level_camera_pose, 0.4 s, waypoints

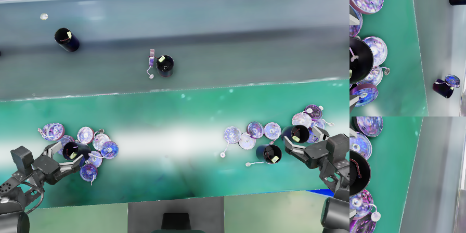R 403 794 27, -26 67 70, 94 0 34, 94. L -335 801 -30, 50 64 58, 86 -29 -41, 94. Camera 866, 0 99 10, 100 0 0
R601699257474567570594500534094 L416700243550564558586471459094

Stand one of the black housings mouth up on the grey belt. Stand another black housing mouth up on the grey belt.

R600698257475567570594500534053 L416700243550564558586471459053
